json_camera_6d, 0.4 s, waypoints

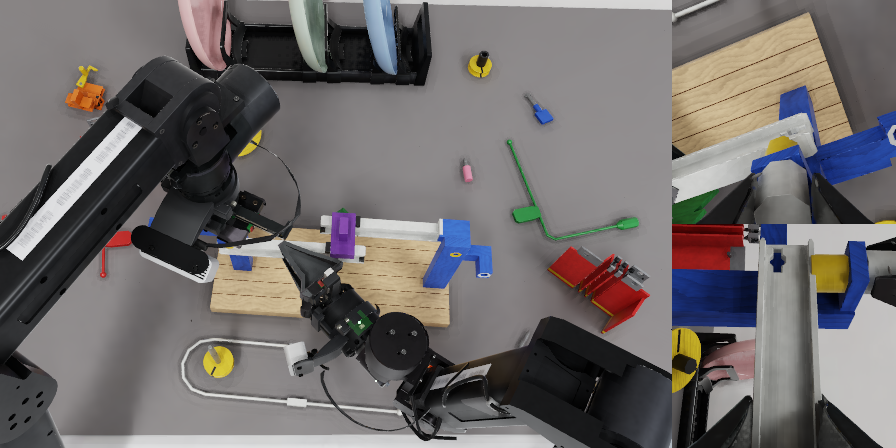R -57 35 751, -67 -69 29, 4 -42 -91, 26. L -127 5 707, -2 40 92, -90 -40 16, 20. Camera 853, 4 -42 -91
{"right": {"position": [-0.057, 0.035, 0.751], "rotation": [-0.743, 0.597, -0.303, 0.035, -0.417, -0.908], "gripper": 0.026}, "left": {"position": [-0.127, 0.005, 0.707], "rotation": [-0.432, 0.825, -0.365, -0.902, -0.403, 0.158], "gripper": 0.020}}

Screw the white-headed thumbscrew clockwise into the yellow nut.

{"right": {"position": [-0.057, 0.036, 0.752], "rotation": [-0.743, 0.598, -0.301, 0.031, -0.418, -0.908], "gripper": 0.038}, "left": {"position": [-0.128, 0.006, 0.708], "rotation": [-0.439, 0.821, -0.364, -0.898, -0.411, 0.156], "gripper": 0.034}}
